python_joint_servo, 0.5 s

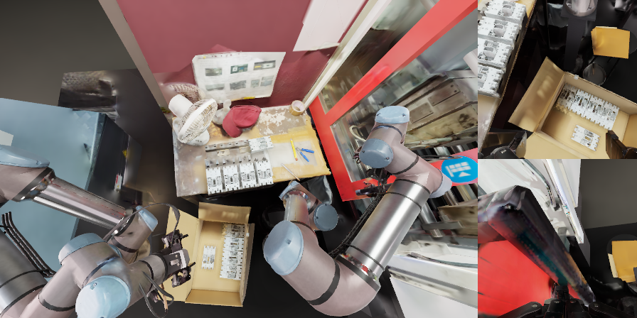R joints 38 -126 119 -78 -132 -50, 104 -652 351, -55 -38 -74, -13 92 -37, 0. L joints -42 -135 127 -96 -73 130, -8 131 292, 6 -35 -93, -98 -18 0, 88. Camera 76 -3 974, 31 -14 -94, -17 -98 8
right.servo_j([0.671, -2.204, 2.073, -1.366, -2.303, -0.877])
right.gripper.move(0.000)
left.servo_j([-0.738, -2.362, 2.223, -1.670, -1.280, 2.269])
left.gripper.move(0.088)

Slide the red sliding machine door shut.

right.servo_j([0.538, -2.297, 2.127, -1.407, -2.312, -0.976])
